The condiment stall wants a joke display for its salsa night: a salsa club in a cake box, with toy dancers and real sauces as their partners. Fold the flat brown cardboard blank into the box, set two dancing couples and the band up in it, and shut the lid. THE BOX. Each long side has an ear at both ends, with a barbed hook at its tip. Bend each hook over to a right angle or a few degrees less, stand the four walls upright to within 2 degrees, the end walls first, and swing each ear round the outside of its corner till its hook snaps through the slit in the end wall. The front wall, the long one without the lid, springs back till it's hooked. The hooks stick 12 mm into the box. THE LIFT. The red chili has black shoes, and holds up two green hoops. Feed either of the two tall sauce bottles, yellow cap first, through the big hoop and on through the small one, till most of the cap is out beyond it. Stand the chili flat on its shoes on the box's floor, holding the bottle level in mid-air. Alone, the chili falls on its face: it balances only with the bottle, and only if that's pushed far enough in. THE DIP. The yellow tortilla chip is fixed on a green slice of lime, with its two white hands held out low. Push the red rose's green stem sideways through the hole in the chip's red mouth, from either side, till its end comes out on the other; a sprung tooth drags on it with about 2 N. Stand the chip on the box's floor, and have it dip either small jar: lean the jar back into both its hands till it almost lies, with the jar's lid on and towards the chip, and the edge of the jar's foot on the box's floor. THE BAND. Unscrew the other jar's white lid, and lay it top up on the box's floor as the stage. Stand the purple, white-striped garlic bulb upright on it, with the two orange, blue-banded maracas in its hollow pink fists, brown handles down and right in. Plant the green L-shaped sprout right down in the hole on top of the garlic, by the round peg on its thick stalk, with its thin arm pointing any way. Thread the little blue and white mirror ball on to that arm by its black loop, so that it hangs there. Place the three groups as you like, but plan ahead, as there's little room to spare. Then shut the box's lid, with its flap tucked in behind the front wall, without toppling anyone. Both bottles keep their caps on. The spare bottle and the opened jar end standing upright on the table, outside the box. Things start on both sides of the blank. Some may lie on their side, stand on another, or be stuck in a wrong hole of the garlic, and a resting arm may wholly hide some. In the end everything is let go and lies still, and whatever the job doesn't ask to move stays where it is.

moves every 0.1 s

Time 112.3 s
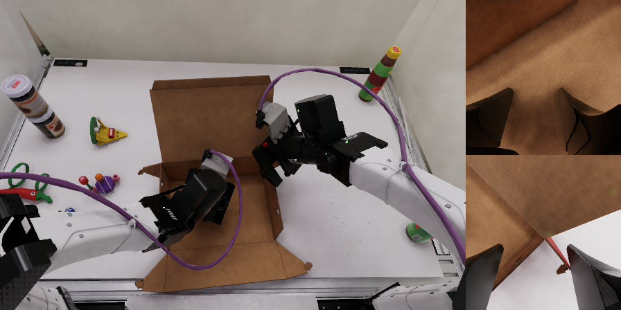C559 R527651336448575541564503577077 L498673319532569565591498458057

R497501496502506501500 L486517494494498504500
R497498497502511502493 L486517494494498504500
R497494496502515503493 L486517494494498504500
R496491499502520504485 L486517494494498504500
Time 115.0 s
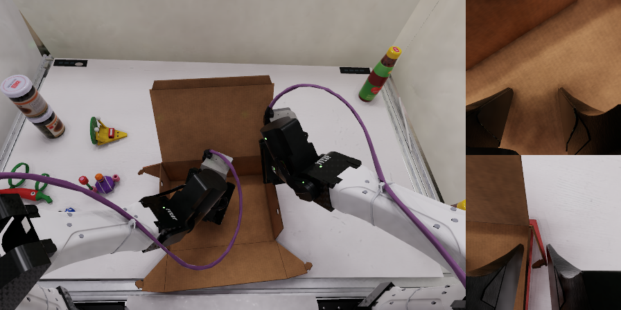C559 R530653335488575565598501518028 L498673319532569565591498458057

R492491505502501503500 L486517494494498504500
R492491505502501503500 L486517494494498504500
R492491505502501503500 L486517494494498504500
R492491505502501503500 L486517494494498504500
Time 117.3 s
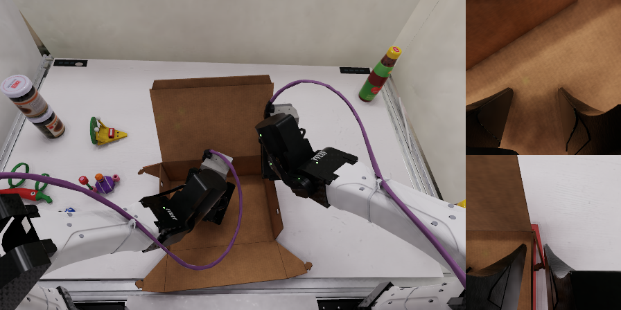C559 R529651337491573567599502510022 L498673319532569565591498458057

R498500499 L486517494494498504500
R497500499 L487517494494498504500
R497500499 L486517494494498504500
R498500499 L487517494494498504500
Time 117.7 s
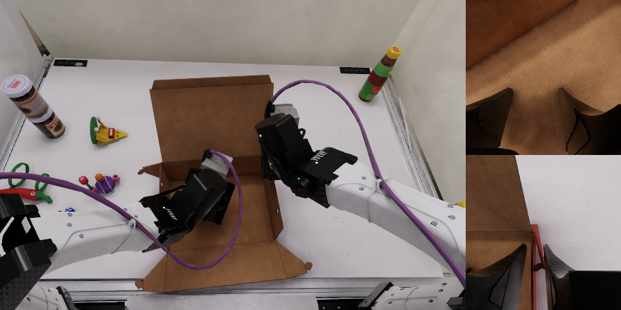C559 R529651337492573568600502510022 L498673319532569565591498458057

R498500499 L487517494494498504500
R498500499 L486517494494498504500
R498500499 L486517494494498504500
R497500499 L487517494494498504500
R498500499 L487517494494498504500
R498501499 L487517494494498504500
R498501499 L486517494494498504500
R498501499 L487517494494498504500
R498501499 L487517494494498504500
R498501499 L487517494494498504500
L486517494494498504500
L487517494494498504500
L486517494494498504500
L486517494494498504500
L487517494494498504500
R500501500500500500493 L486517494494498504500
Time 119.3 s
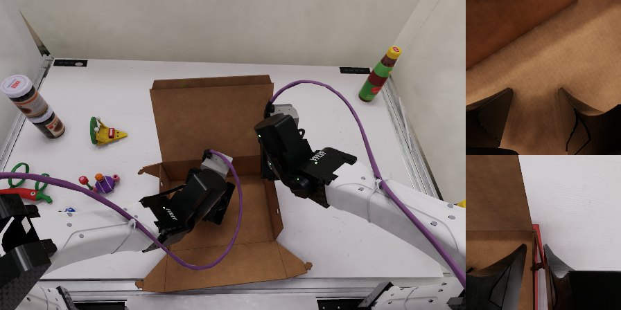C559 R528651337492573568600503509021 L498673319532569565591498458057

R500501500500500500493 L487517494494498504500
R500500500500500500490 L487517494494498504500
R500500500500500500494 L487517494494498504500
R499500500500500501493 L486517494494498504500
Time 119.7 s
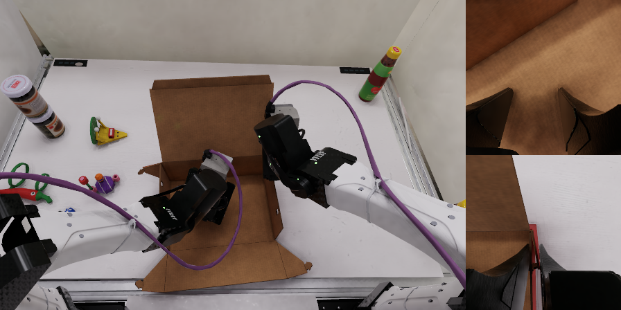C559 R529651337493573568600501508011 L498673319532569565591498458057

L486517494494498504500
R498500500500499501490 L486517494494498504500
R500500500500499501493 L486517494494498504500
L487517494494498504500
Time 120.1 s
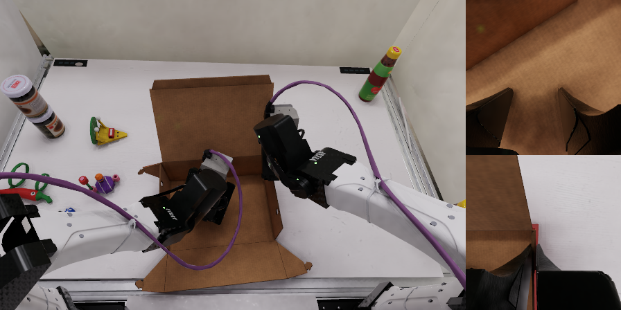C559 R529651337492573568600502509005 L498673319532569565591498458057

L487517494494498504500
L486517494494498504500
L486517494494498504500
L486517494494498504500
L486517494494498504500
L487517494494498504500
L486517494494498504500
L487517494494498504500
L487517494494498504500
L486517494494498504500
L491509494495499503500
L495502495497500503500
L498493496498500502500
L500484497499501501500
L499467497
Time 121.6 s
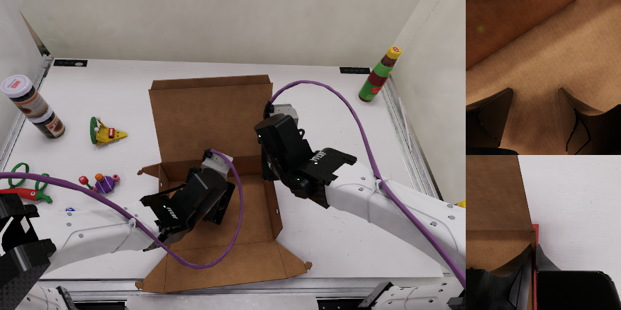C559 R528651337491573568599503510005 L497672319531570564591499458057

L500450496
R502500499 L503430496
R503500499 L507416498503500496500
R503500499 L506418497503499496500
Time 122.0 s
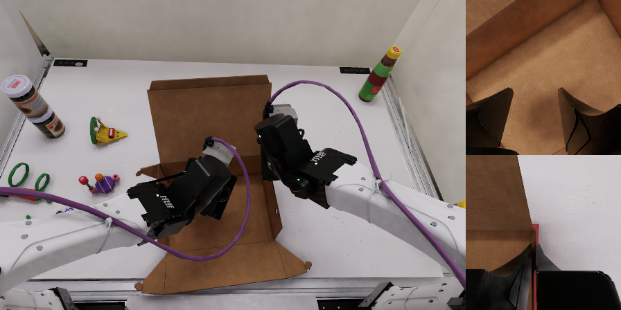C559 R527651337490573567599504511005 L498657318531571563590500457057

R503501499 L502428495502499497500
R503500499 L497446494
R503500499 L496457494
R503500500 L497467496501498497500
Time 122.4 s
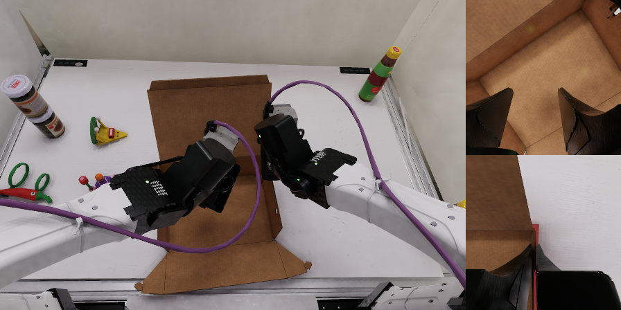C559 R527651337490573567599504511005 L497646316529573562590501456057

R503501500 L499472499502497496500
R503500500 L501474501503497494500
R503501499 L503474503504497493500
R503500499 L505472504505498492500
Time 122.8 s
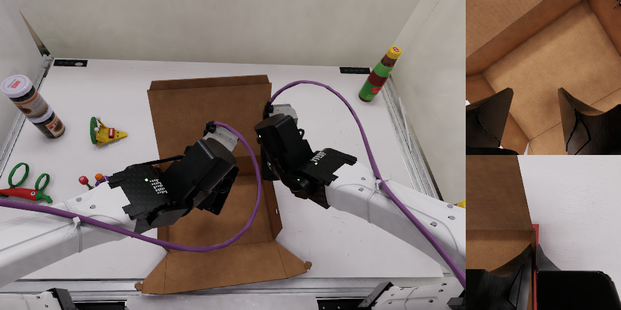C559 R527651337490573567599504511005 L496646315527575560590503456057

R503501499 L506472505505498492500
R503501500 L507471505506498492500
R503501500 L507471505506498491500
R504500500 L507471505506498491500
R503500500 L507472505506498491500
R503500500 L507471505506498491500
R503501499 L507471505506498491500
R503500499 L507471505506498491500
R503500499 L507472505506498491500
R503500499 L507472505506498491500
R503501499 L507473505505498492500
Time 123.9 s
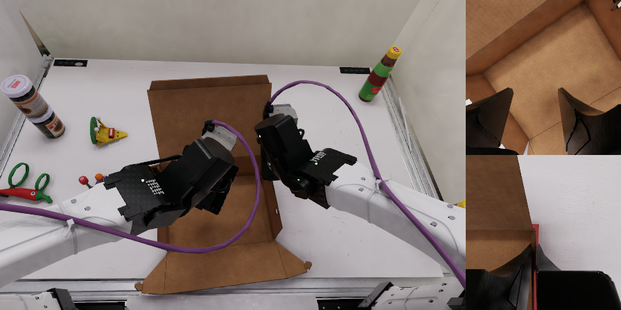C559 R527651337490573567599504511005 L496644315528574561590502456057

R503501499 L507478505504498493500
R503500500 L507480505504498494500
R503500500 L505483504504498494500
R503501499 L505484504503498495500
R503500499 L505484504503498495500
R503500499 L505484504503498495500
R503501500 L505484504503498495500
R503501500 L505484504503498495500
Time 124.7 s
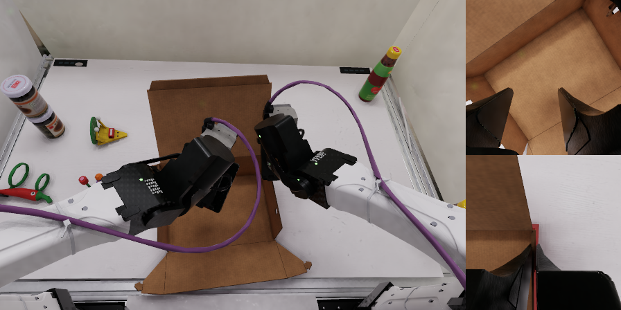C559 R527651337490573567599504511005 L497643316529573562590501457057

R503500500 L505485503503498495500
R503501499 L504486503503499495500
R503501499 L503489502502499496500
R503500499 L503489502502499496500
R503500500 L495487504501496496500
R503501500 L478481508497490494500
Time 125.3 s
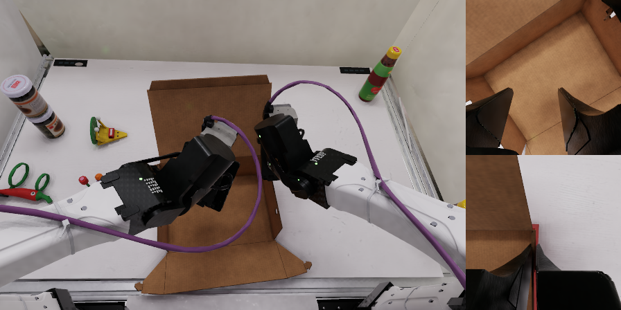C559 R527651337490573567599504511005 L497642316529573562591500458057

R503500500 L455474511492481493500
R503500499 L436468510487474491500
R503500499 L432468504486472490500
R503501500 L447478494486478491500
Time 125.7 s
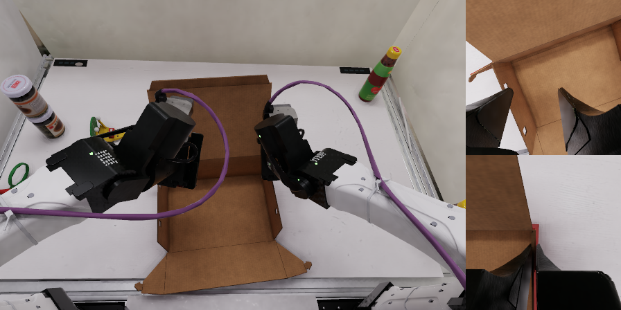C559 R527651337490573567599504511005 L480633321518576563598492482057

R503500500 L470491488489487494500
R503500500 L489499488492495496500
R503501499 L498501492495498497500
R503500500 L500499496497499497500
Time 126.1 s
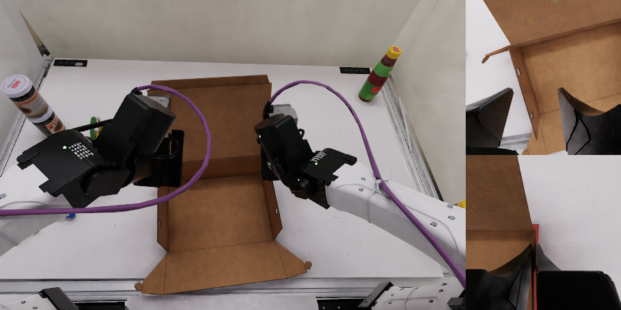C559 R527651337490573567599504511005 L475632318515580559599489489057

R503500500 L500497498498499497500
R503500500 L501497499499499497500
R503500499 L501496500499499497500
R503501499 L501496501500499497500
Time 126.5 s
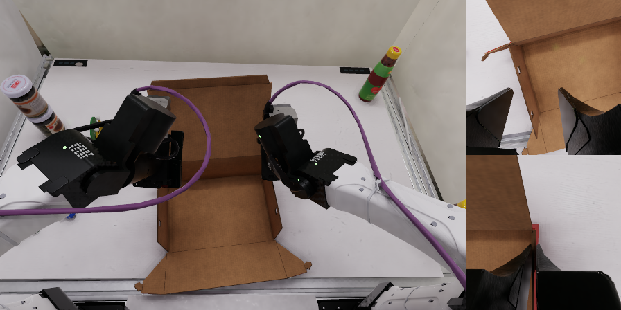C559 R527651337490573567599504511005 L474632318515580558599489490057

R503500499 L501496501
R503500499 L501496501
R503500500 L501495501
R503501499 L501496501
R503500500 L501496501
R503500499 L501496501
R503501499 L501496501
R503500499 L501496501
R503500499 L501496501
R503501500 L500496501
R503501499 L500496501
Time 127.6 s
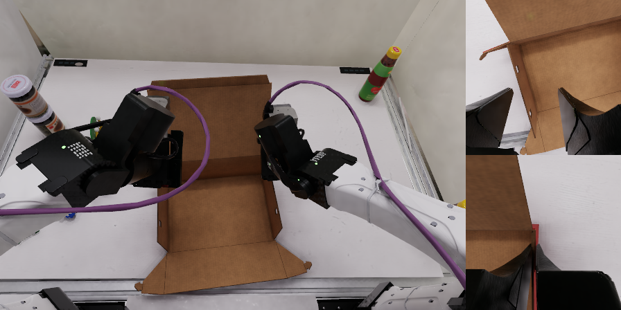C559 R527651337490573567599504511005 L475632318516580557599487491057

R503500500 L500496501
R503500499 L500497501
R503500500 L500498501
R503500499
R503500500
R503501499
R503501499
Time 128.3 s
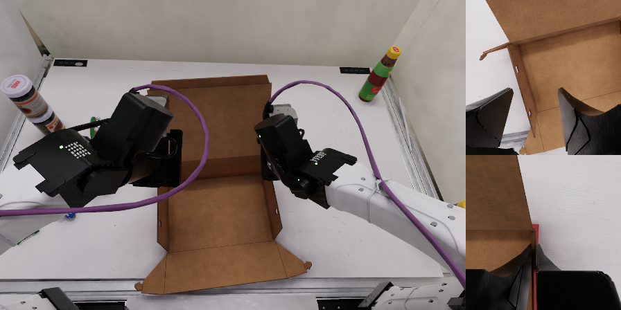C559 R527651337490573567599504511005 L475631318516580558599487491057

R503500499 L487507502498497499488
R503500499 L474515503496494499488
R503501500 L474516502496494499491
R503501500 L471523503494494500469
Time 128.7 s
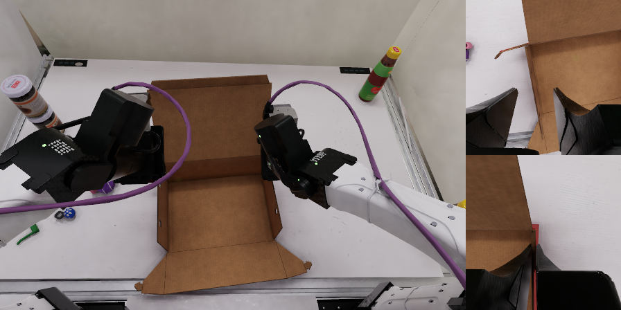C559 R527651337490573567599504511005 L468633319513581557599484499042

R503500500 L473526506493494500469
R503500499 L467530510492493500478
R503500499 L475525508494495501500
R503500499 L479524512493496500485
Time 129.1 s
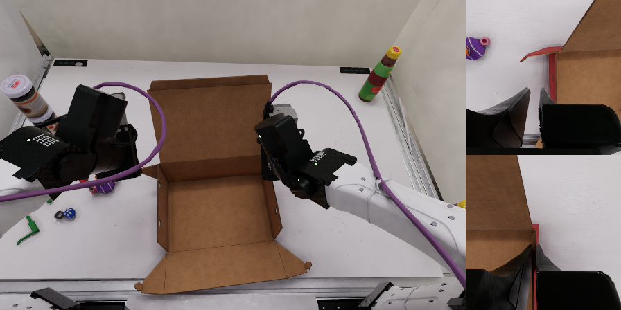C559 R527651337490573567599504511005 L457637323508583555598483511013

R503500499 L483522516492497499485
R503501499 L480524520491495499491
R503501499 L480522520492495500500
R503501500 L491513514496499500500
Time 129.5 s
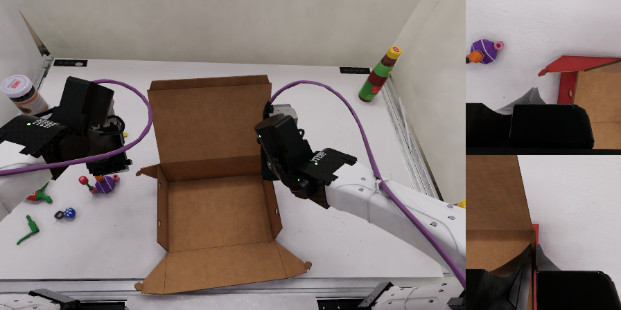C559 R527651337490573567599504511005 L450642328505587549596483521000

R503500500 L496511511497500499500
R503500500 L497513510496499498500
R503500500 L496515510495498498500
R503500499 L497516509495498499500
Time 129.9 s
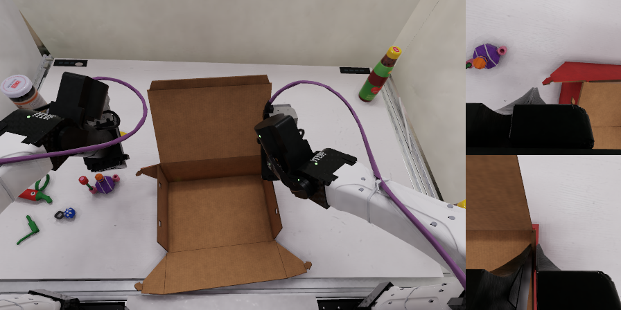C559 R527651337490573567599504511005 L448644330505588547595482525000

R503501499 L500515506496500499500
R503501499 L502514504
R503501499 L502515503
R503500499 L502518502
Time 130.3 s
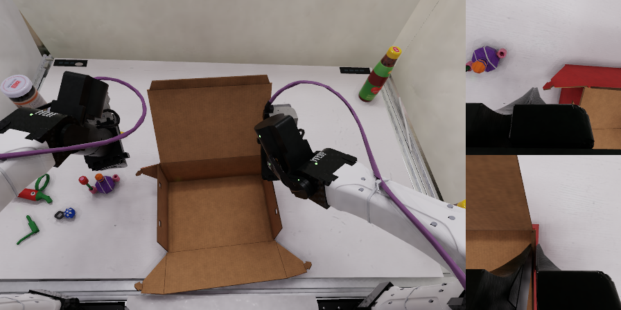C559 R527651337490573567599504511005 L448645332505588547595481525000

R503501499 L502519500
R503500500 L501519498497501501500
R503500500 L501517498496501501500
R503500500 L501516497496501501500
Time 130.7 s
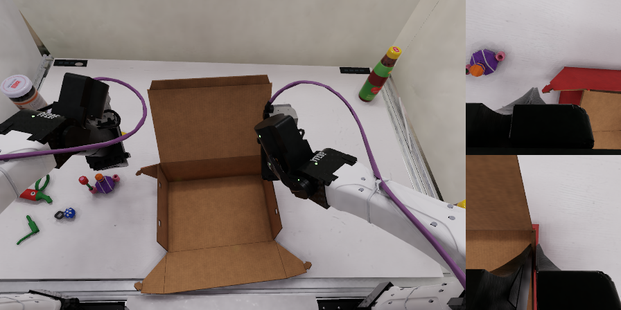C559 R527651337490573567599504511005 L448646332506588547595480525000

R503500499 L501516497496501501500
R502500499 L500515497496501501500
R502500499 L501515497496501501500
R503500500 L500516496496501501500
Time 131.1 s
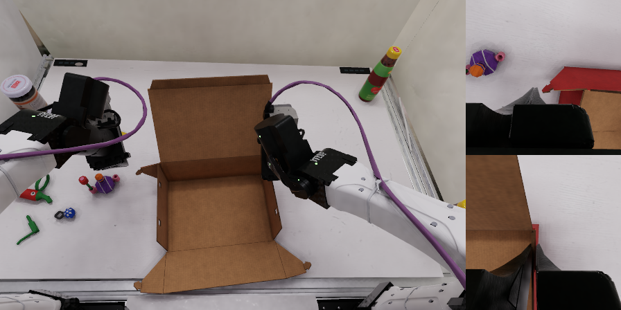C559 R528651337490573568599504511005 L448646332506588548595480525000

R503500500 L500516496496501501500
R503500500 L500516497496501501500
R502500499 L501516496496501501500
R502500499 L500515496496501501500
R502500500 L500515496496501501500
R503500500 L500516496496501501500
R503500500 L500516496496501501500
R502501499 L500516496496501501500
R502500499 L500516496496501501500
R503500500 L500515496496501501500
R503500500 L500514496496501501500
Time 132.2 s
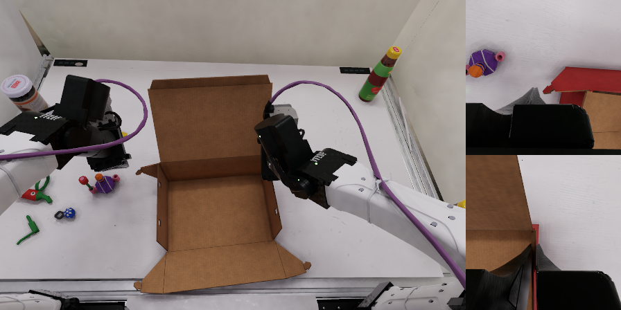C559 R528651337490573568599504511005 L448647332505588547595481525000

R503501500 L501511497497501501500
R502500499 L501510497497501501500
R502500499 L501510497497501501500
R502501499 L501510497497501501500
R503500500 L501510497497501501500
R503500500 L501510497497501501500
R503500500 L501509497
R502500499 L500506498
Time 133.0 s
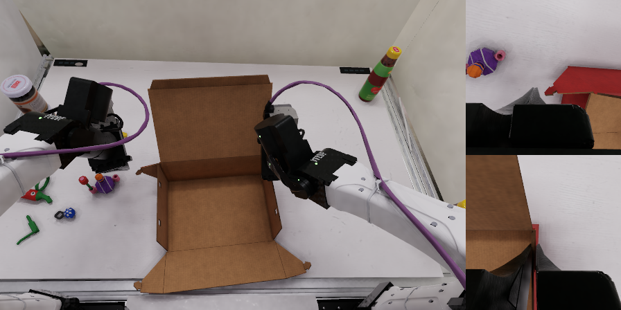C559 R528651337490573568599504511005 L448649331505589545595482526000

R502500499 L500502499
R502500499
R502500500
R503500500
R502500500
R502500500
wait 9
L502510500500499500500
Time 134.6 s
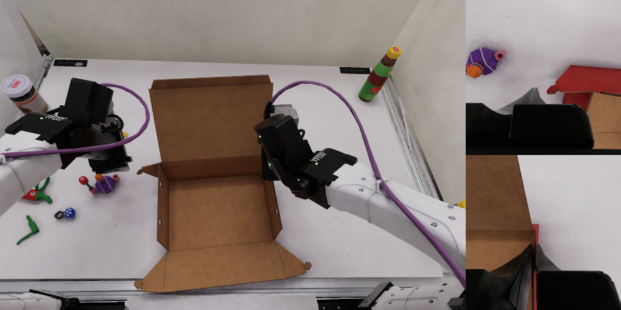C559 R528651337491573568599504510005 L448650331505590544595482526000

L503518500
L503519500500498500500
L508514501
L513507502
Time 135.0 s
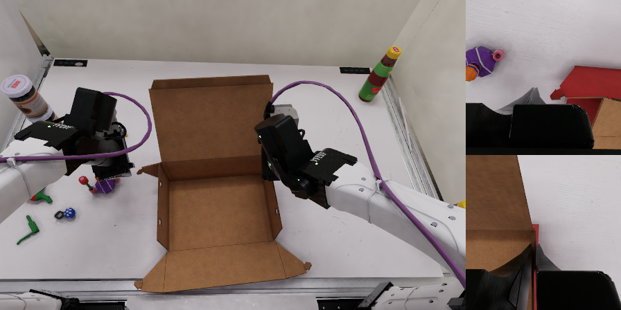C559 R528651337491573568599504510005 L449655330505590543595482525000

L516504501
L514503499501497500500
L511503499500496500500
L509503499500496500500
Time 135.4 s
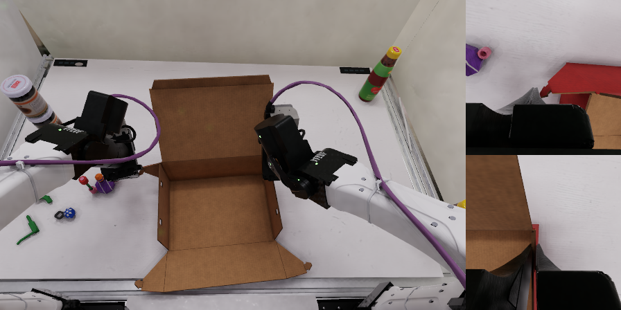C559 R528651337491573568600503509005 L453655330506589544595481525000

L509502500500496500500
L509502500500497500500
L509502502500497500500
L509501503500497500500
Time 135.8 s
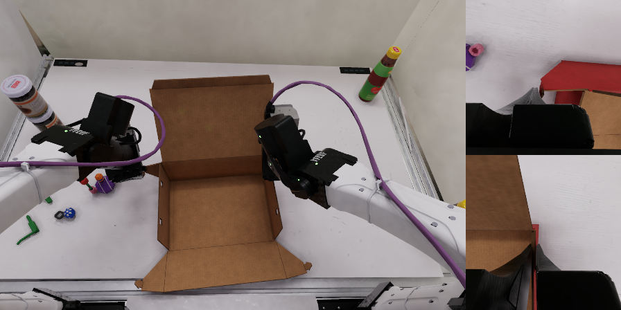C559 R528651337491573568600503509005 L455656329506590544595481525000

L506501504500497500500
L505499504501497500500
L503497505501497500500
L503497505501497501500
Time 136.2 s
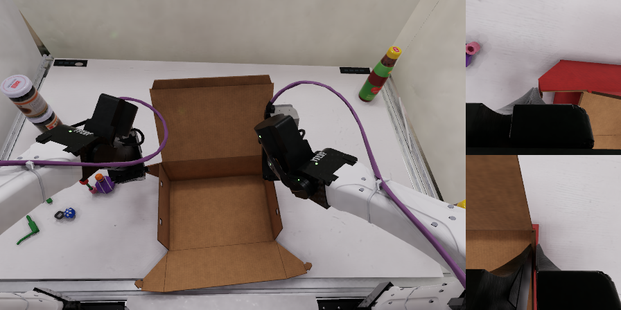C559 R528651337492573568600503509005 L456656329506590543595481526000

L502497505501497501500
L502497505
L502496505
L502496505
L502496505
L502496505
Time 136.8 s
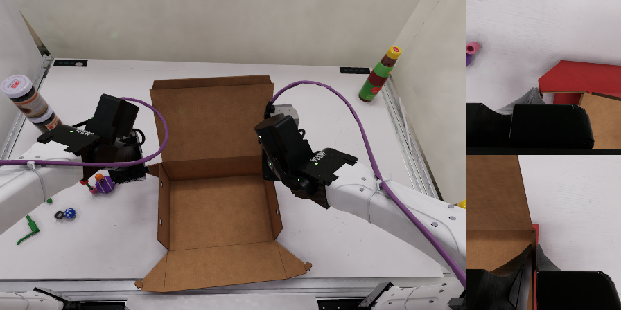C559 R528651337492573568600503509005 L456657329505590543595482526000

L502496505
L502496504
L501497503
L502497502
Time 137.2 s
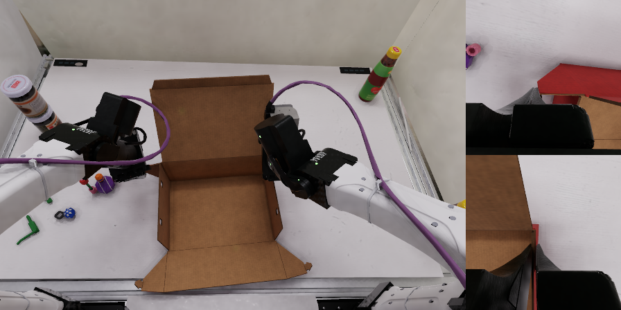C559 R528651337492573568600503509005 L456656330504590544594483528000

L502498501
L502498501
L502498500
L502498500
L502498500
L502498500
L502498500
L502498500
L502499500
L502499500
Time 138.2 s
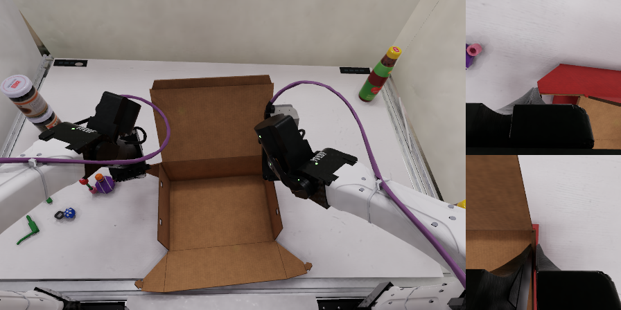C559 R528651337491573568600503509005 L456656330503590544594483528000

L502499500
L502499500
L502499500
L496500499
L491500498
L487498499
L484497499
L483496499
L483495498
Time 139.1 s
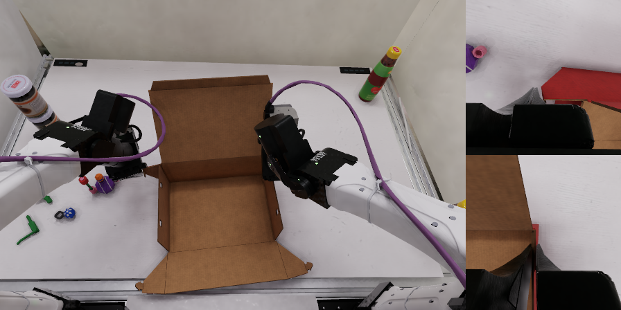C559 R528651337491573567599503511005 L454656331503590544594482529000

L487496497
L487495497
L487495497
L485495497
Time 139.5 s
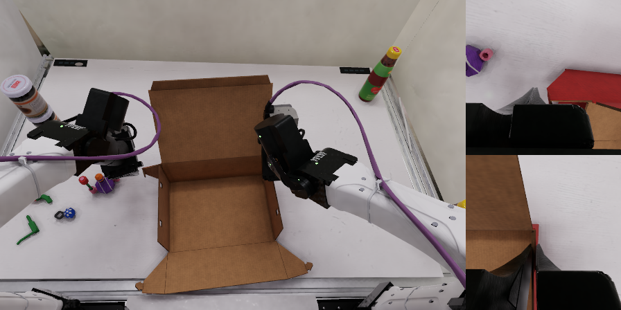C559 R528651337491573567599503511005 L452655331504590544594482529000

L487495497
L490495496
L493495496
L493495496
